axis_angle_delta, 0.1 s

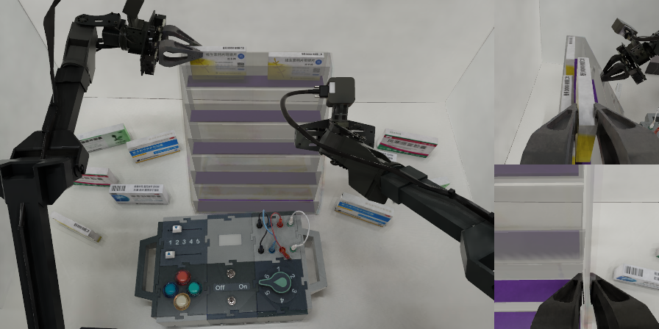R 474 -146 211, 70 1 -71, 2 -100 1, 4. L 561 125 347, -1 -98 -20, -100 -1 7, 12. Camera 14 7 862, 49 2 -87, 3 -100 0

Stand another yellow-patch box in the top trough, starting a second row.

right gripper: 0.0
left position: 0.0 0.0 -0.3; rotation: 0.07 0.99 -0.15 0.3; gripper: 0.6
